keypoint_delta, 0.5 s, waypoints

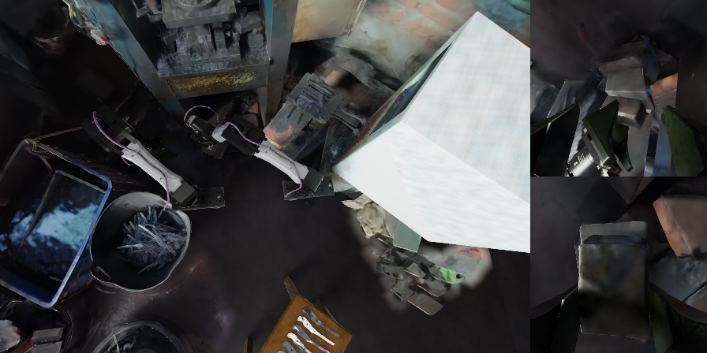R -272 1108 418, -49 80 34, 54 -3 84, 62. L -436 1045 327, 30 95 -9, -55 25 80, 86. Camera 1323, 4 98 18, 100 -4 0

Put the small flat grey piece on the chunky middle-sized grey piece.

R510519496528503531484506462 L500500500497501504502498497
